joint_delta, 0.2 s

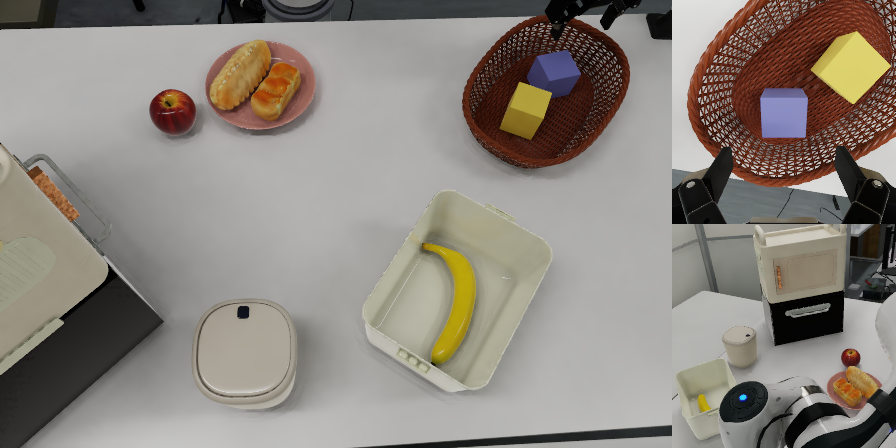R joints 22 16 34 -101 -10 114 43, 380 493 150, 0 -1 -100, 27 -96 1, 88. Camera 1068 88 858, -42 1 -91, -2 100 2

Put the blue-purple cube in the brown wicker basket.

R500503501501499500502500
